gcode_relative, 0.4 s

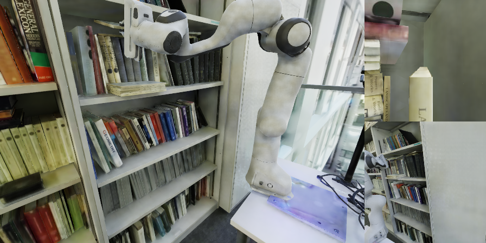R 491 403 709, 96 8 26, -27 1 96, 10. Camera -205 783 573, 66 -68 -33, -72 -69 -1

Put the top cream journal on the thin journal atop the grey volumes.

G91 G1 X41.6 Y-3.4 Z-3.0 A0.1 B0.4 C0.6 S0.0
